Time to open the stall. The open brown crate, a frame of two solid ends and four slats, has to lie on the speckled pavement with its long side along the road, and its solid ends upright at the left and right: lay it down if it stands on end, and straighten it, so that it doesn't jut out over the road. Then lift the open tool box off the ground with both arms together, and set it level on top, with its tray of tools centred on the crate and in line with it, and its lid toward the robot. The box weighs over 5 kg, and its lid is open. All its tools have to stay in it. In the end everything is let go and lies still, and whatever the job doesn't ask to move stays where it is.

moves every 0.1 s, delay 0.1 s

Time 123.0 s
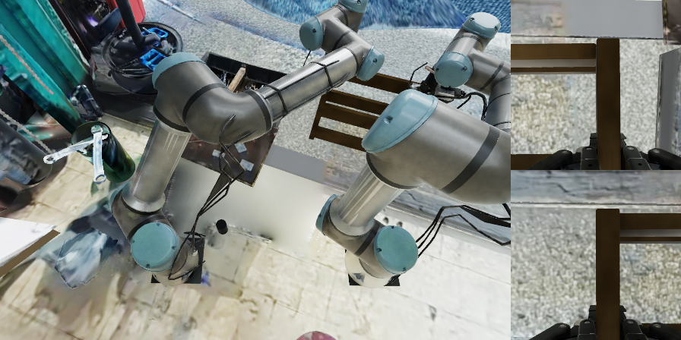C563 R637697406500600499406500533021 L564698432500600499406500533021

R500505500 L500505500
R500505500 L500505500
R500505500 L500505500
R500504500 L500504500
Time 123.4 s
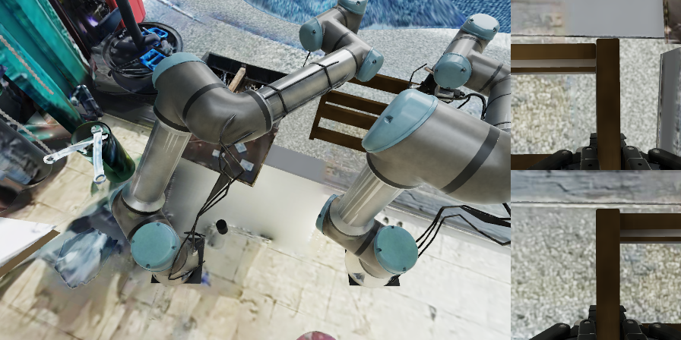C563 R637698406500600499406500533021 L564699432500600499406500534021

R500503500 L500503500
R500502500 L500502501
hold
hold
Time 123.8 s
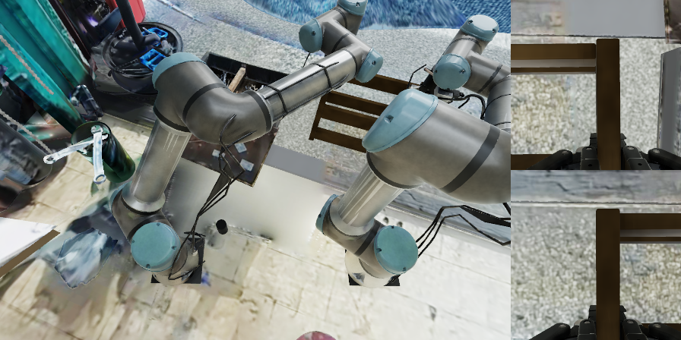C563 R637699406500600499406500533021 L564699432500600499406500534021

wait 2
R500500500500500500527 L499500500500500500527
R500500500500500500527 L499499500500500500527
R499491500500500500527 L499490500500500500527
R499481500500500500527 L499481500500500500527
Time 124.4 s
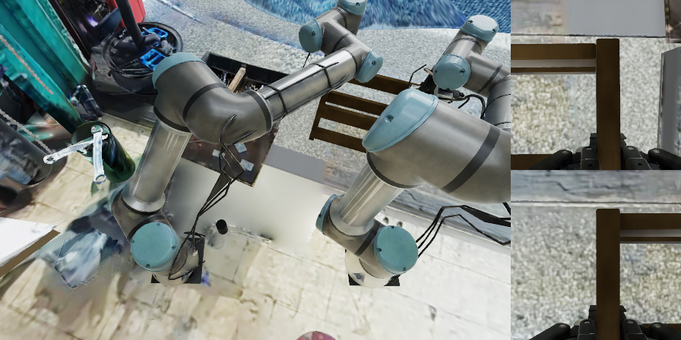C563 R637699406500600499406500533023 L564699432500600499406500534023

R492464502500500500525 L492464502500500500526
R484448504500501500509 L485448503500500500510
R468441507 L469440507500501500500
R453438509 L454437510
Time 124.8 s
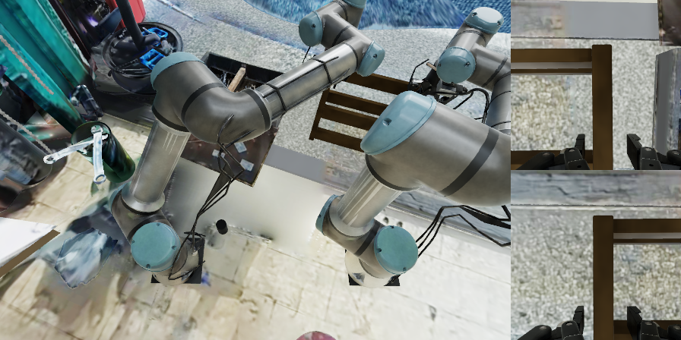C563 R635690407500600499406500533049 L562691433500600499406500534048

R441438511 L442438513499502501500
R432439513499501500500 L434439515
R446454510 L447453512
R443454510 L445454512499502500500
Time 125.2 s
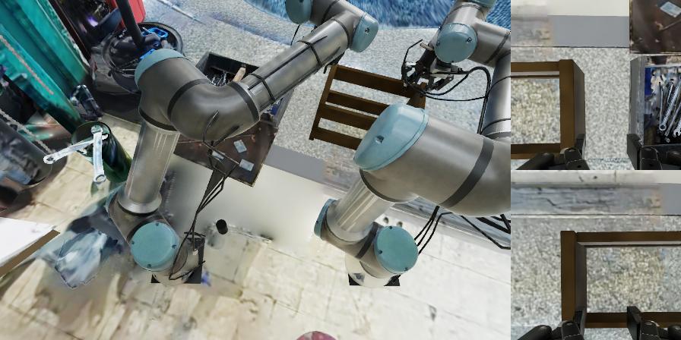C563 R621676410499600498406500534048 L549677437499600499406500535048

R441454510 L443453513
R435449512 L437449514499502500500
R430445513499501500500 L431445515
R445457510 L446457511
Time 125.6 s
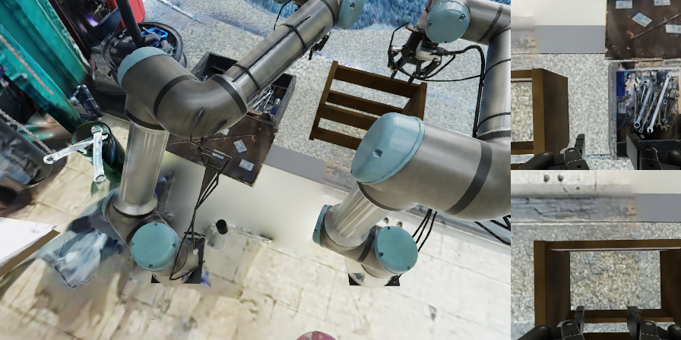C563 R607665413500600498406500534048 L535666440499600498407500536048

R445458510 L446456511499502501500
R444458510 L445456512
R448461509 L450459511
R453465508499500501500 L454463510
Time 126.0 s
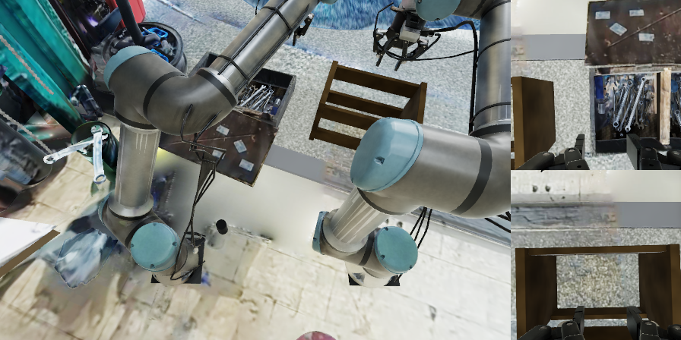C563 R594655416499600497406500535048 L522656444498600497407500537048

R467475505 L468474507
R478484503 L479484504
R488491502 L489492502
R493495501 L494496500
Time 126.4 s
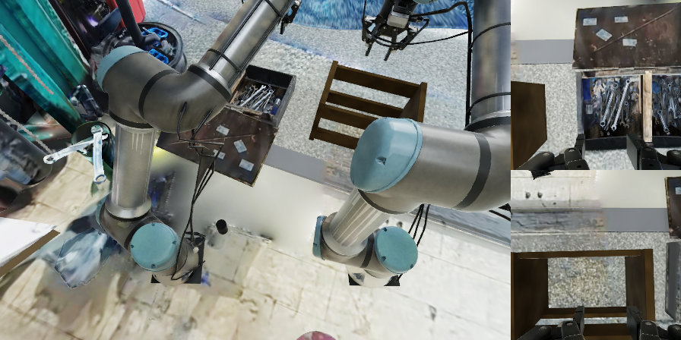C563 R587650418499600497406500535048 L514650446498600497407499538048

R496497500 L497498500
R498498500
hold
hold
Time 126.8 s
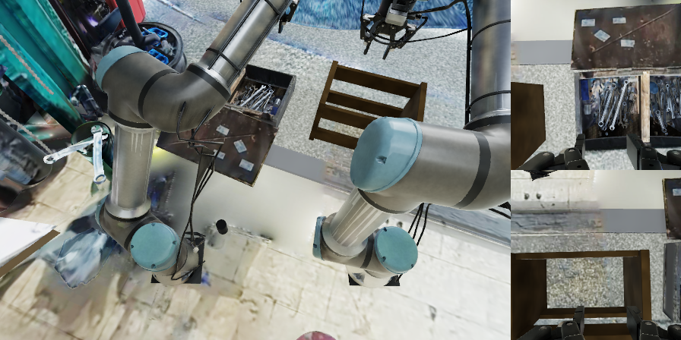C563 R586649418499600496406500535048 L514650446498600497407499538048

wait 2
L494507506
L474527522
L442555543
L403588560
L413579552
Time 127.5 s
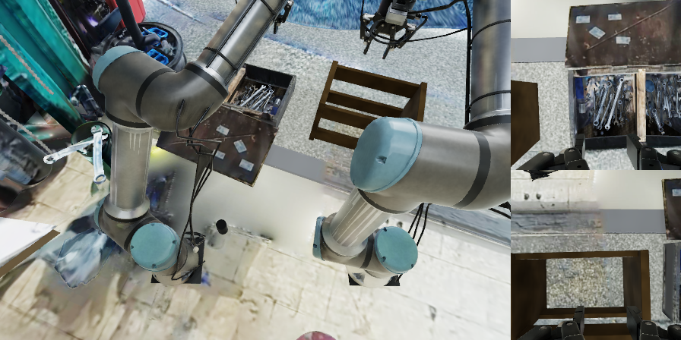C563 R586649418498600496406500535048 L505657452498600497407499538048

L383600553
L410577537
L381596534
L408574522
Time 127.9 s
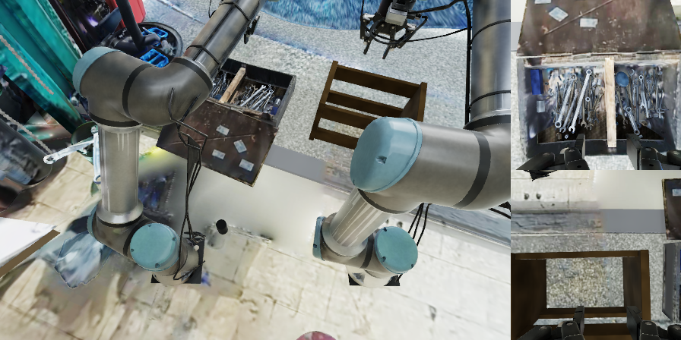C563 R586649418498600496406500535048 L481678465498600497407499538048

L382591516
L410570508
L393581501
L419561498
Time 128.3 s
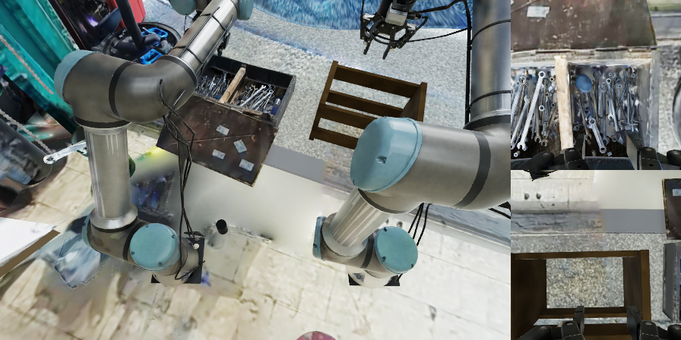C563 R586649418498600496406500535048 L456697470498600497407499538048

L414564492
L428553490
L447540491
L466526493
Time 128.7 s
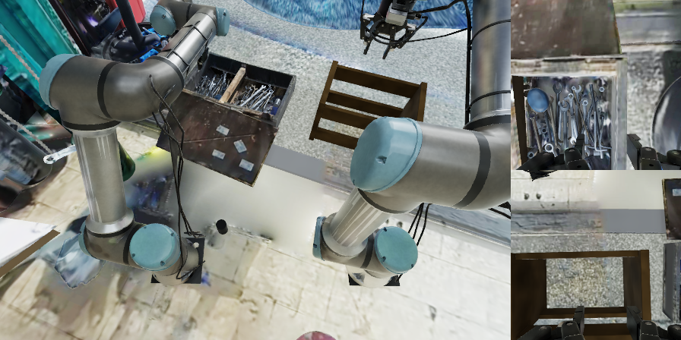C563 R586649418498600496406500535048 L437711469498600497407499538048

L481515495
L491508497
L496505498
L498503499
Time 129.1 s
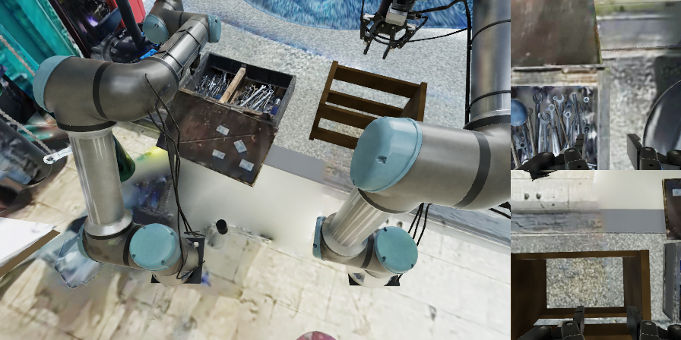C563 R586649418498600496406500535048 L432715468498600497407499538048

hold
hold
L502499501
L502499501
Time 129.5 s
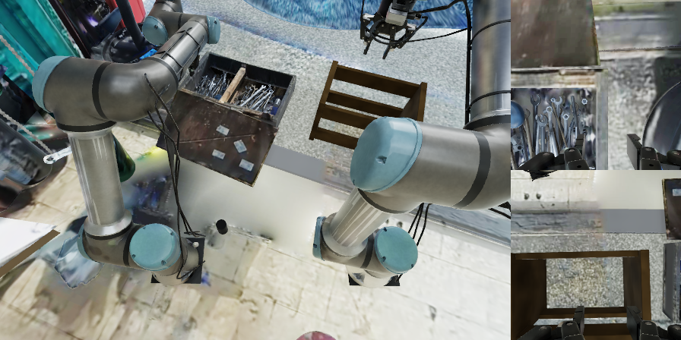C563 R586649418498600496406500535048 L432715468498600497407499538048

L502499501
L502498501
L501498500
L501499500
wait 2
R493507505
R474527518
R445556534
R411590545
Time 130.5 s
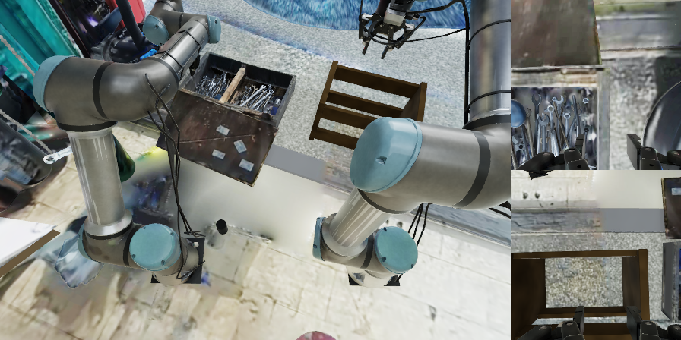C563 R583652420499600497406500535048 L432715468498600497407499538048

R420580538
R396600535
R420576523
R400593517
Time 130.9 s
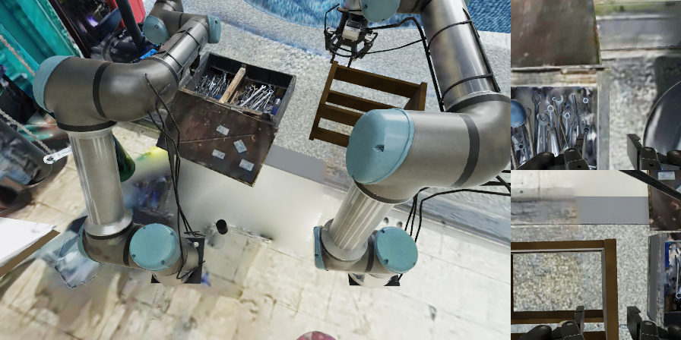C563 R562673431499600497406500535048 L432715468498600497407499538048

R423572509
R407585502
R406587494
R425570493
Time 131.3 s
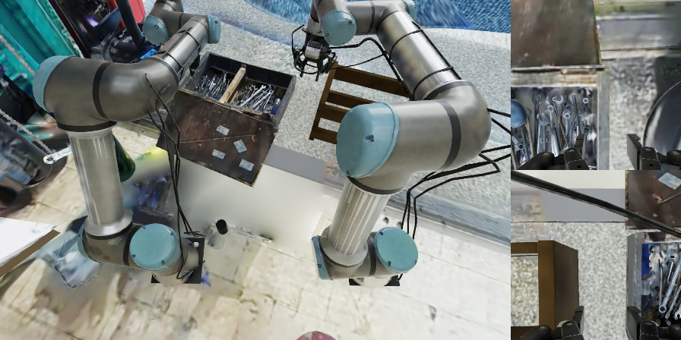C563 R541691434499600497406500535048 L432715468498600497407499538048

R438559491
R460539492
R476524495
R486514496
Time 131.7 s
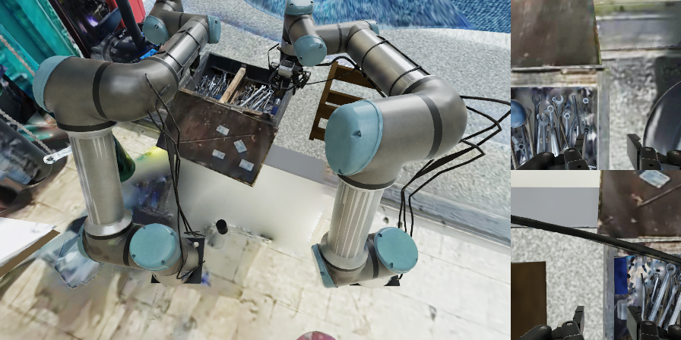C563 R527704432499600497406500535048 L432715468498600497407499538048

R493508498
R496506499
R498505499
R499504499
